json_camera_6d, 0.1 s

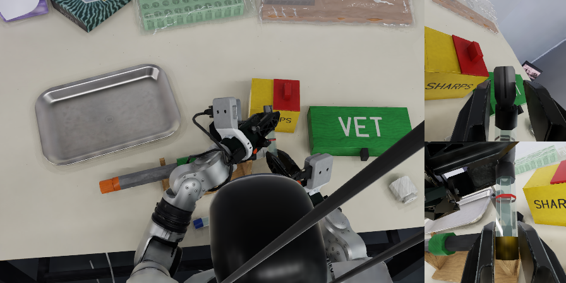R 118 25 893, -52 -74 44, 78 -20 59, 18. L 109 -49 883, 66 -56 50, 61 2 -79, 29. Camera 908, 0 -48 -87
{"right": {"position": [0.118, 0.025, 0.893], "rotation": [0.346, -0.648, -0.679, 0.782, -0.200, 0.590], "gripper": 0.018}, "left": {"position": [0.109, -0.049, 0.883], "rotation": [-0.436, -0.826, -0.357, 0.615, 0.017, -0.788], "gripper": 0.029}}

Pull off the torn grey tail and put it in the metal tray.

{"right": {"position": [0.118, 0.025, 0.893], "rotation": [0.346, -0.648, -0.679, 0.782, -0.200, 0.590], "gripper": 0.000}, "left": {"position": [0.107, -0.059, 0.883], "rotation": [-0.450, -0.822, -0.348, 0.605, 0.006, -0.796], "gripper": 0.029}}
